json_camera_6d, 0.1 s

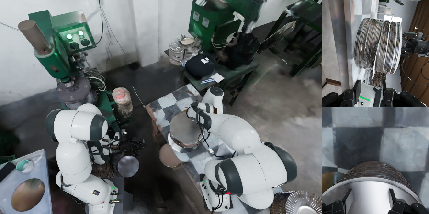R 256 103 1172, -6 52 85, 48 76 -43, 65. L -93 242 1150, 99 -5 16, 8 -67 -74, 40. Camera 1211, 0 -51 -86
{"right": {"position": [0.256, 0.103, 1.172], "rotation": [0.873, -0.383, 0.302, 0.483, 0.761, -0.432], "gripper": 0.065}, "left": {"position": [-0.093, 0.242, 1.150], "rotation": [-0.148, -0.739, 0.657, 0.085, -0.671, -0.736], "gripper": 0.040}}

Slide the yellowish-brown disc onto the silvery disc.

{"right": {"position": [0.258, 0.124, 1.183], "rotation": [0.861, -0.389, 0.327, 0.504, 0.740, -0.446], "gripper": 0.065}, "left": {"position": [-0.070, 0.259, 1.157], "rotation": [-0.138, -0.766, 0.628, 0.079, -0.641, -0.764], "gripper": 0.040}}
